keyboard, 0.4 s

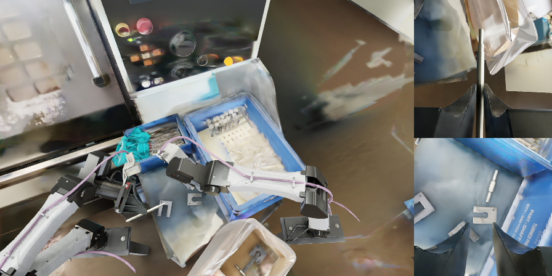R -81 808 283, -48 72 50, 63 -12 77, 27. L -205 785 153, 91 39 -16, 22 -76 -62, 9. Camera 1068, 0 89 46, 100 0 0

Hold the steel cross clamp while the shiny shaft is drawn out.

R> a3 f28 w18 k5 e6 l1 L> x9
